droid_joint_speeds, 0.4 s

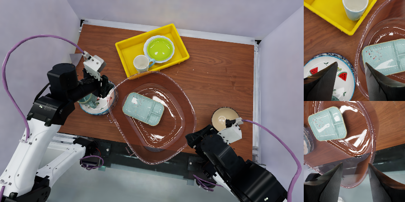R joints 50 52 69 -78 13 81, 124 -164 232, 46 20 -86, -46 -78 -43, 44. L joints -9 64 62 -37 16 9, 307 215 225, 69 -39 -61, -45 -89 6, 48. Camera 134 -12 794, 20 5 -98, 15 -99 -2

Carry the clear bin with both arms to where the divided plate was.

[-0.03, -0.09, -0.15, 0.12, -0.05, -0.03, 0.50, -0.05, 0.66, 0.76, -0.67, 0.11, 0.41, 0.47]
